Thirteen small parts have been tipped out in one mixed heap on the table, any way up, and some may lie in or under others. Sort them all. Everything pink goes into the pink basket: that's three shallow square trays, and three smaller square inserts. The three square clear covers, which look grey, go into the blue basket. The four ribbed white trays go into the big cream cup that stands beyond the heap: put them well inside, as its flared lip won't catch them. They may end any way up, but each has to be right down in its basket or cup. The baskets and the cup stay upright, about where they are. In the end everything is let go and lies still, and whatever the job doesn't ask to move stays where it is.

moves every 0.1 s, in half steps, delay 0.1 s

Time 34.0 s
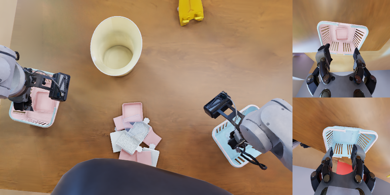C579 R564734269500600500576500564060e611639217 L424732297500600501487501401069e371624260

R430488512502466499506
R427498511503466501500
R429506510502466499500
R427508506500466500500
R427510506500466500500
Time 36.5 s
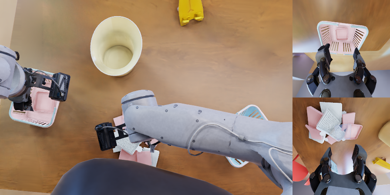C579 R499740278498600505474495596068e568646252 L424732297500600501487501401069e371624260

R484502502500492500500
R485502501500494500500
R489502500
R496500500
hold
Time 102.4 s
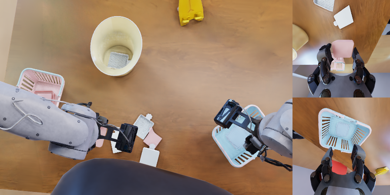C579 R574730267500600500561500579061e615634210 L464734271501600507474507404062e398632286

L442486537
L442490537498500501490
L441492536
L439494541499498503490e446494450
L439496541e451498450
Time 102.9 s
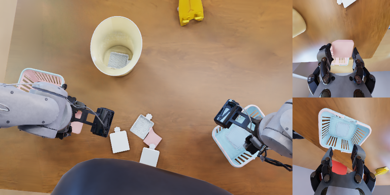C579 R574730267500600500561500579061e615634210 L450731280501600505473505404062e383625276

L440498540498496501490
L440500538496498500490
L439500543
L439502541
L443516535499498503490
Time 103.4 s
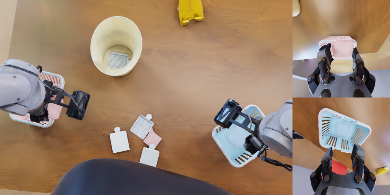C579 R574730267500600500561500579061e615634210 L435730290501600502473503404062e374624265

L446526533
L464520518
L477528507
L484538504
L482540505
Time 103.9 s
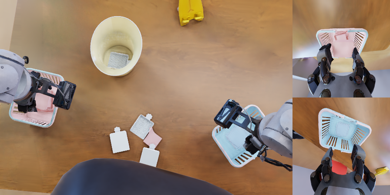C579 R574730267500600500561500579061e615634210 L426736297500600503474503404062e372624263

L487528501
L493524498
L497522497
L497520497
L497518497
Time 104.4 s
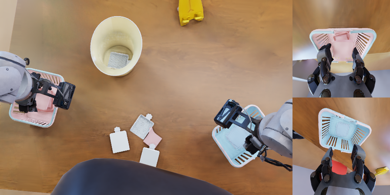C579 R574730267500600500561500579061e615634210 L424742297500600502474502404062e374626266

L497518497
L497518497
L497518497
L497512497e500512500
L497506497498500501514e499510496
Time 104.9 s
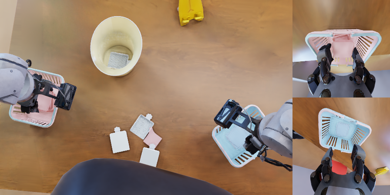C579 R574730267500600500561500579061e615634210 L424746297500600502474502404062e376627268

L497502499498500501509
L496502500498500501506
hold
hold
hold
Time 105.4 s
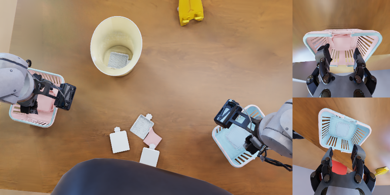C579 R574730267500600500561500579061e615634210 L424746297500600501474501404071e375628267

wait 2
L502482499
L504462499
L523446493502504499500
L537440486502508499500
L553458477501520497493
L559478475501530497493
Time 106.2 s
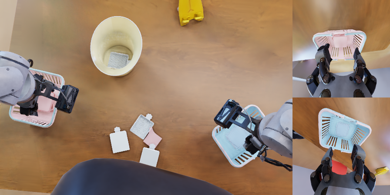C579 R574730267500600500561500579061e615634210 L428736294499600501469500405069e374626265

L562490467500534500500
L563496469502532499500
L562498467501532497500
L560500466500534500500
L562500466500534500500
